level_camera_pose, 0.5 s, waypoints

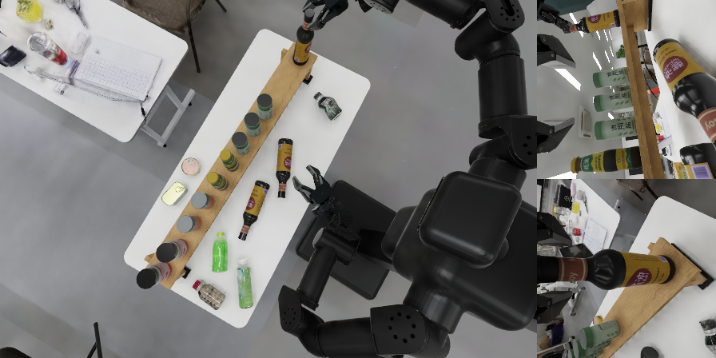R 133 776 636, -69 71 -15, 21 0 -98, 55. L 120 924 154, -62 2 78, -77 -17 -61, 60. Camera 1124, 0 99 14, 100 0 0
R533694409431571485521500402055 L530731289438502578423483439060

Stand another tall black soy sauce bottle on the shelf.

R541684409432572484525502403056 L524743275452522585413479456059
